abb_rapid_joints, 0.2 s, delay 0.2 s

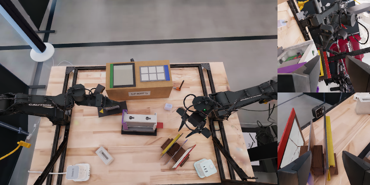R joints 10 46 32 -23 -29 -17, -126 -213 179, -59 60 -54, 73 68 -4, 40. L joints 10 58 23 29 17 -71, 11 109 243, -12 -99 -8, -31 -4 95, 33. Camera -291 9 1034, 41 -1 -91, -3 -100 -1
T_ROB_R: MoveAbsJ [9.7,46.1,31.6,-22.7,-28.6,-16.7], vmax, fine, tool0;
T_ROB_R: g_MoveTo 40.1;
T_ROB_L: MoveAbsJ [9.6,57.7,23.2,29.4,17.1,-71.1], vmax, fine, tool0;
T_ROB_L: g_MoveTo 32.8;

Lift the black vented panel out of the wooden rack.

T_ROB_R: g_MoveTo 40.2;
T_ROB_L: MoveAbsJ [10.3,58.1,21.6,34.2,16.5,-81.2], vmax, fine, tool0;
T_ROB_L: g_MoveTo 31.7;
